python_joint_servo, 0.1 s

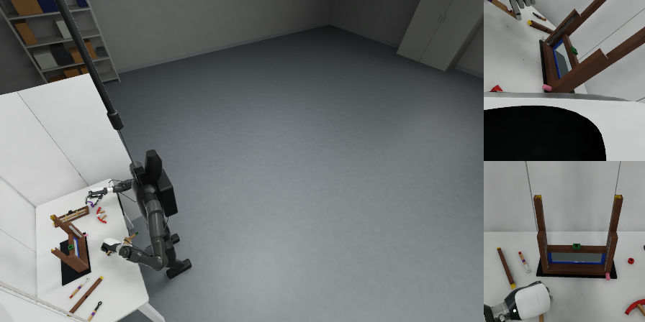R joints 12 -33 5 -25 -27 6 -14, 401 -263 163, 54 80 -26, 67 -21 72, 43, tips -61 120 175, -55 187 167, -41 122 106, -58 127 97, -85 124 93. L joints -17 48 -45 -22 96 -13 -1, 398 138 51, 70 5 -72, 18 -98 11, 11, tips -6 137 182, -6 168 178, 5 124 115, 24 130 113, 45 130 116. Camera -29 1224 1692, -37 -59 -72, -84 53 0
right.servo_j([0.211, -0.572, 0.090, -0.428, -0.469, 0.103, -0.243])
right.gripper.move(0.043)
right.move_thumb(-0.061, 0.120, 0.175)
right.move_index(-0.055, 0.187, 0.167)
right.move_middle(-0.041, 0.122, 0.106)
right.move_ring(-0.058, 0.127, 0.097)
right.move_little(-0.085, 0.124, 0.093)
left.servo_j([-0.289, 0.835, -0.788, -0.376, 1.675, -0.229, -0.020])
left.gripper.move(0.011)
left.move_thumb(-0.006, 0.137, 0.182)
left.move_index(-0.006, 0.168, 0.178)
left.move_middle(0.005, 0.124, 0.115)
left.move_ring(0.024, 0.130, 0.113)
left.move_little(0.045, 0.130, 0.116)

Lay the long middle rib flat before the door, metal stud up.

right.gripper.move(0.050)
right.move_thumb(-0.061, 0.121, 0.175)
right.move_index(-0.055, 0.186, 0.167)
left.servo_j([-0.446, 0.808, -0.922, -0.222, 1.674, -0.208, 0.101])
left.gripper.move(0.000)
left.move_index(-0.006, 0.167, 0.178)
